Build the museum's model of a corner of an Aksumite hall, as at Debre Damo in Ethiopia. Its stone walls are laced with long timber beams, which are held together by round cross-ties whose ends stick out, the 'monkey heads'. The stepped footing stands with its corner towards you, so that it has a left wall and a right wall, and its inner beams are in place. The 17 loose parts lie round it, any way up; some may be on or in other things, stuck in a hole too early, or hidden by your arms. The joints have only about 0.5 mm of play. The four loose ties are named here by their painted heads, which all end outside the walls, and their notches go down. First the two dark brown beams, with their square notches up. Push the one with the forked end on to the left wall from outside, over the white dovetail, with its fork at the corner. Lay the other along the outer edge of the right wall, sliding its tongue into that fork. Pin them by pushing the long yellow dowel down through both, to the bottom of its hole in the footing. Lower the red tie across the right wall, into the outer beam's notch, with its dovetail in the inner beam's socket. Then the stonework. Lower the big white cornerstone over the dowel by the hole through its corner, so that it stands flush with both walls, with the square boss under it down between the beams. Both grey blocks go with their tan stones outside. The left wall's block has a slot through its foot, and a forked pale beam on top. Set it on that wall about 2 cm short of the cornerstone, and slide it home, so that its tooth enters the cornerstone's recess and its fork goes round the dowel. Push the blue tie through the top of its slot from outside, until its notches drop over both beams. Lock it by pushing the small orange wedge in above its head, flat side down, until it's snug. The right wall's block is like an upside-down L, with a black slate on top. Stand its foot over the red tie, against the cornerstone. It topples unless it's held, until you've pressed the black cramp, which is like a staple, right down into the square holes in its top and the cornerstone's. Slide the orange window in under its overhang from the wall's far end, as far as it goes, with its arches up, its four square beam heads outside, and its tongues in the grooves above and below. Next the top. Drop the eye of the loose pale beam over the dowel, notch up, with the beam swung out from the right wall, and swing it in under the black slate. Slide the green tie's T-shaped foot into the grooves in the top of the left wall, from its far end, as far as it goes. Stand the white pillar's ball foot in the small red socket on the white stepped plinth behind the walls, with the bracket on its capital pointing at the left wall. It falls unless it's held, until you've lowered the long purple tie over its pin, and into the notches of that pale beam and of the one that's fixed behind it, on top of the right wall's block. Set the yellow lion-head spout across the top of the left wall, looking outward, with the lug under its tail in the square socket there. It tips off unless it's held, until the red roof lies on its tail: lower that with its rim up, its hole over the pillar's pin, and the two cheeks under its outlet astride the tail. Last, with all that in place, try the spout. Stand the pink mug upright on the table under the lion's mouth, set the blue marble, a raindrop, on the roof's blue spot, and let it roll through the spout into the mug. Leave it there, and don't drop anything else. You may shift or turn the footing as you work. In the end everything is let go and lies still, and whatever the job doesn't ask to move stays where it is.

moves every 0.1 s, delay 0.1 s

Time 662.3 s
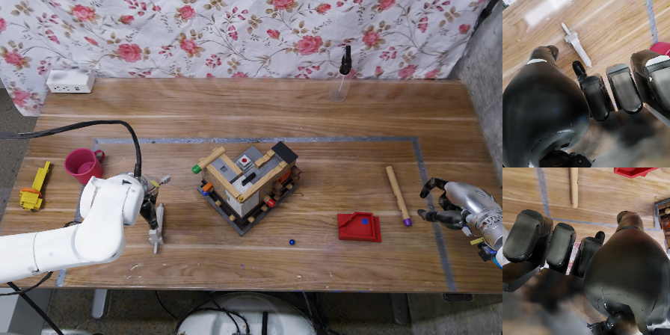C561 R601704341451583528459506409031e608685205 L442709335501593463466535587027e378636272

R502519502502514506500 L486493492500492482500
R502519502502515505500 L483491493502492483500
R501520502502515505500 L481491496500489488500
R498512500501508503500 L482498493502494491500
R499512501500508503500 L483498492506496488500e497538438
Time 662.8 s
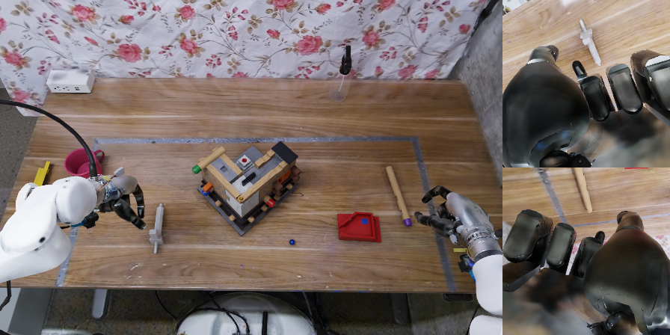C561 R602713342452577542438504421031e599692201 L437702335528590466464543583027e370635255

R504514503501513503500 L477501482510496483500e500581414
R503520503501515503500 L466499472512493478500e506602390
R500520503501514503500 L450491467518491478500e512612367
R500518504501513502500 L427485461523487478500e519616343
R498510503500507501500 L413487460520483480500e517604342
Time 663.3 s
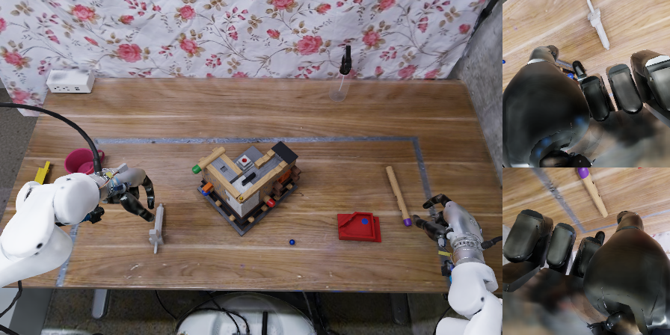C561 R607721343462575554420503439031e592697201 L449700337532590470478538590027e371646252

R495503502 L395492459516478483500e515588343
R498498501 L379499460512474487500e512569346
L370506461508472492500e509551354
L370511462504472496500e507535367
L379515464502474499500e506521384
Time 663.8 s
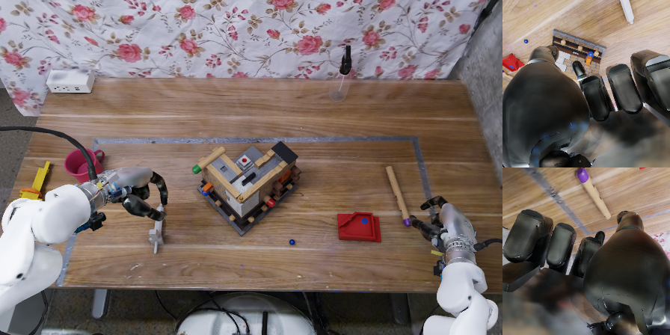C561 R605722344462575554420503441031e590699202 L449693335547586481484529594027e373664238

L395518466499478501500e505510404
L419519469497483502500e504502428
R501502501500502500500 L445517474498489501500e506503446
R504511502500508500500 L464509479504497502500
R505518503500512500500 L469500483511502504500
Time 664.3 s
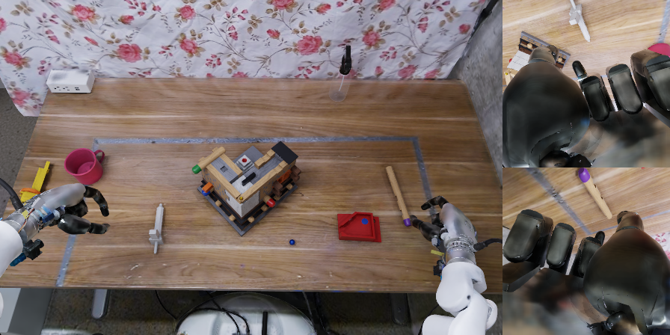C561 R607723344466575556417504445031e589700203 L420695328548588495467523591027e375670213

R500517502499509501500 L474499487509501504500
R500518503499510500500 L472503489504506504500
R505520504499513499500 L467502493503512506500
R500518503499509500500 L471502496502508504500
R500520504498509499500 L474503499501509505500
